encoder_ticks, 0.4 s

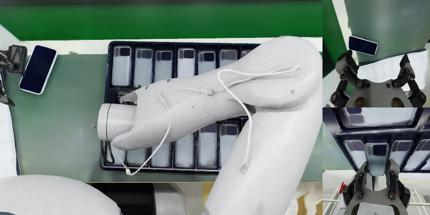R joints 16 -63 -44 -123 94 52 -18, 228 -105 77, -1 2 -100, -5 -100 -2, 52. L joints -6 -29 19 -103 28 -43 -39, 373 217 150, 0 -34 -94, -100 0 1, 119. Camera 151 -196 900, 19 3 -98, 0 -100 -3
2229,1336,1550,645,3113,2637,1845,52,1982,1714,2260,874,2366,1559,1600,119

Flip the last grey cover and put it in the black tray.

2237,1278,1490,673,3124,2571,1839,41,1982,1714,2260,874,2366,1559,1600,121
